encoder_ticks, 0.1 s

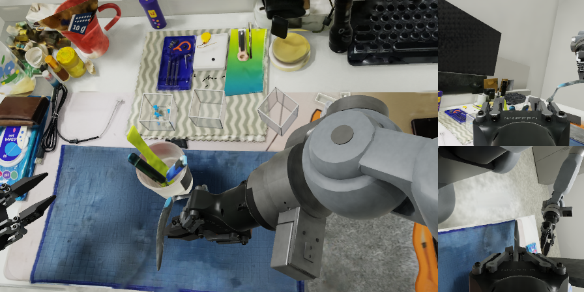R joints -136 -29 78 127 -6 27 -19, 275 -21 249, -9 77 -63, 19 64 75, 7. L joints 105 -37 -31 -97 -60 -26 53, 354 207 188, 56 -82 8, -82 -54 18, 47. Camera 148 -198 855, 38 18 -91, 7 -98 -17
502,1719,2936,3493,1978,2358,1833,7,3239,1625,1697,945,1367,1751,2649,47

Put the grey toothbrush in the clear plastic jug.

429,1684,2956,3431,2094,2357,1941,0,3239,1625,1697,945,1367,1751,2649,47
